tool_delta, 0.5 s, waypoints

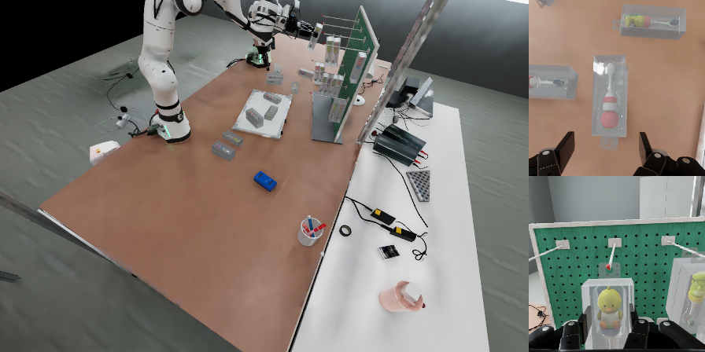R 301 423 1290, 97 20 -14, -14 0 -99, 45. L 71 758 1584, 34 94 0, -1 0 -100, 71. Camera 876, 4 80 60, 100 -6 0

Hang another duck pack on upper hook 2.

R500499509500500500460 L500500500500500500501
